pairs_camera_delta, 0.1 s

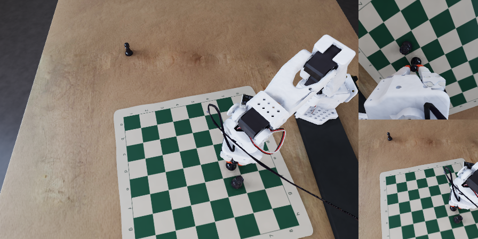R 103 78 468, 6 46 88, -95 -24 19, 12. Camera 493, -3 -48 -88

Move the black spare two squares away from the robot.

position x=-3 y=+5 z=+6 rotation rx=-0.4 ry=-0.4 rz=+0.2 grip=-4
